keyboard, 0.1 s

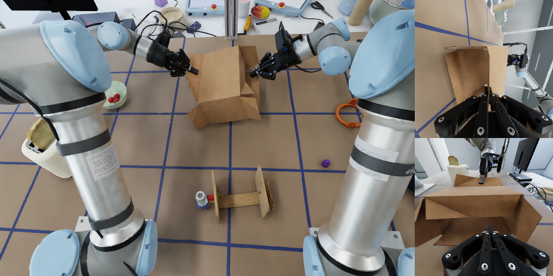R 122 668 654, -82 57 4, 6 1 100, 1. L -99 629 643, 88 41 -24, 41 -91 -4, 3. Camera 775, -7 87 49, 100 8 0

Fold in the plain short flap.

R> d2 f2 x1 L> x3
